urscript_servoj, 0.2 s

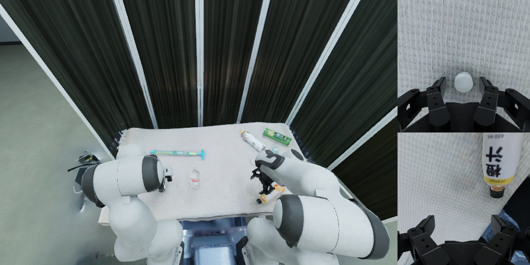R joints -20 -17 8 -165 32 134 -18, 308 -265 125, -6 37 -93, -91 -40 -10, 85. L joints 14 6 -4 -164 1 169 42, 345 310 27, 0 0 -100, -98 -20 0, 52. Camera -109 43 1116, 64 3 -77, 2 -100 -2
servoj([-0.3564, -0.3014, 0.1322, -2.8737, 0.5551, 2.3386, -0.3153]) # right
rq_move(0) # right
servoj([0.2448, 0.0990, -0.0631, -2.8628, 0.0251, 2.9566, 0.7379]) # left
rq_move(98) # left

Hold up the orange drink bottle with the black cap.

servoj([-0.4055, -0.3566, 0.1560, -2.9225, 0.4198, 2.4172, -0.2804]) # right
rq_move(1) # right
servoj([0.2445, 0.0464, -0.0701, -2.8686, 0.0130, 2.9083, 0.7429]) # left
rq_move(99) # left
